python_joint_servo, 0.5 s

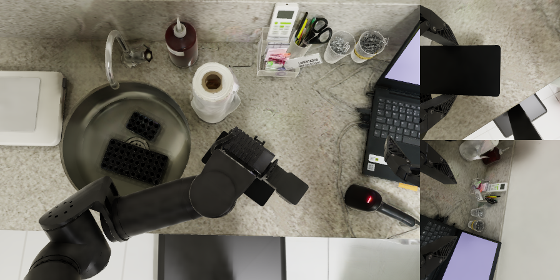R joints 20 -9 -30 -153 9 68 53, 381 -336 390, 80 22 -56, 27 -96 1, 103. L joints -34 18 -70 -106 -62 36 -101, 313 -18 207, -2 0 -100, -80 59 1, 95. Camera 227 53 1072, 17 0 -98, 2 -100 0
right.servo_j([0.354, -0.152, -0.517, -2.670, 0.157, 1.180, 0.925])
right.gripper.move(0.103)
left.servo_j([-0.594, 0.307, -1.225, -1.853, -1.090, 0.635, -1.761])
left.gripper.move(0.095)

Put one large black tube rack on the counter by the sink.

left.servo_j([-0.727, 0.105, -1.339, -1.460, -0.914, 0.478, -1.535])
left.gripper.move(0.053)
